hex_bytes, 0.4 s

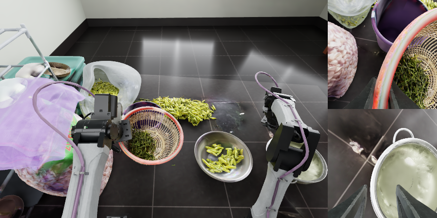R 553 666 514, 57 82 2, 51 -34 -79, 38. L -163 504 381, -1 80 60, 98 -10 16, 13. Camera 820, -1 71 70, 100 1 0

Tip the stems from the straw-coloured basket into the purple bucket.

800800800800800800915C6C7178339528EE9F8FFF
